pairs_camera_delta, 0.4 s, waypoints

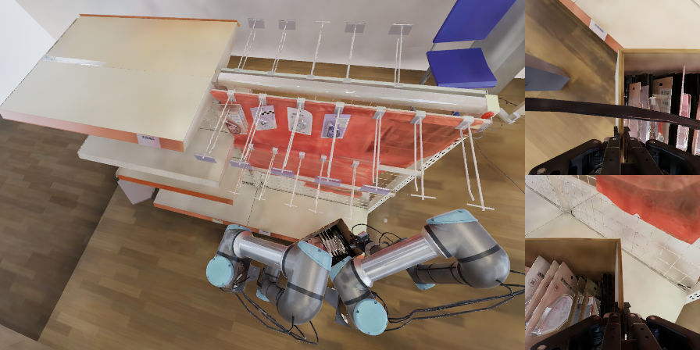R 541 369 1324, -14 -9 99, 89 -44 8, 6. L 187 536 1298, 11 38 92, 88 -46 8, 6. Camera 1763, -12 -40 -91

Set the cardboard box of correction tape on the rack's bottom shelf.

R: position x=+22 y=-5 z=+6 rotation rx=+1.0 ry=+2.0 rz=+3.8 grip=-5 | L: position x=+10 y=-31 z=+20 rotation rx=+0.8 ry=+1.9 rz=+4.0 grip=-6
